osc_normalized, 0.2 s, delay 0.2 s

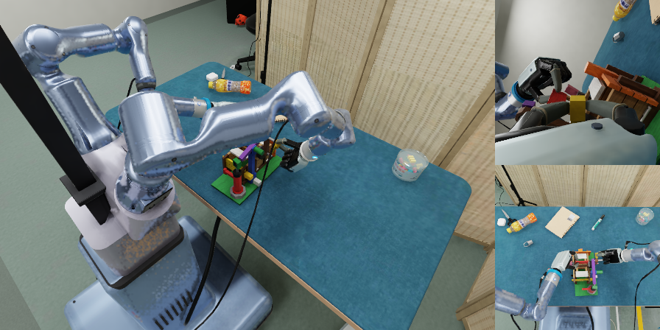R 449 -116 130, -3 100 2, 39 3 -92, 16, tips -6 76 132, -4 117 138, -12 86 85, -30 85 81, -49 91 78. L 398 -15 155, 0 -77 -64, 100 5 -6, 6, tips -8 79 131, -6 112 138, 5 86 86, 23 87 81, 41 93 79. Camera -130 -521 780, 49 47 -73, 68 -73 0

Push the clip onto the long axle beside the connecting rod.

[-0.001, -0.006, -0.005, -0.001, -0.002, -0.004, 1.00, 0.000, 0.000, 0.000, 0.000, 0.000, 0.000, 0.000, 0.000, 0.000, 0.000, 0.000, 0.000, 0.000, 0.000, 0.000, 0.000, 0.000, 0.000, 0.000, 0.000, 0.000, 1.00, 0.000, 0.000, 0.000, 0.000, 0.000, 0.000, 0.000, 0.000, 0.000, 0.000, 0.000, 0.000, 0.000, 0.000, 0.000]
